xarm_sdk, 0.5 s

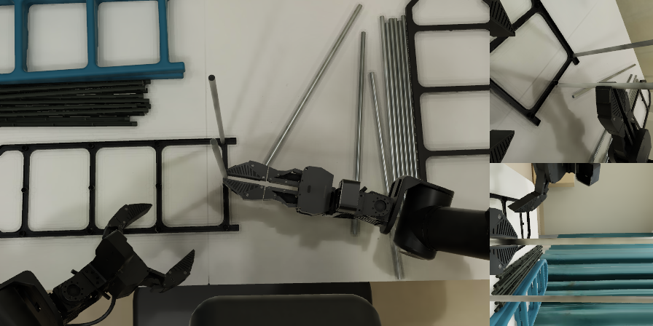R 306 42 130, 20 98 -1, 98 -20 0, 8. L 228 146 67, 52 -56 -64, -74 -67 -1, 108. Camera 158 21 1156, 17 0 -99, -2 -100 0
right.set_servo_cartesian([306.0, 41.6, 130.2, 170.9, -89.3, 87.7])
right.set_gripper_position(66)
left.set_servo_cartesian([227.9, 145.9, 66.8, -179.4, -49.9, -48.3])
left.set_gripper_position(850)

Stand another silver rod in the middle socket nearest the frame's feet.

right.set_servo_cartesian([308.5, 44.1, 128.1, 177.5, -89.5, 81.0])
right.set_gripper_position(0)
left.set_servo_cartesian([228.0, 146.0, 66.8, -179.3, -49.9, -48.3])
left.set_gripper_position(849)
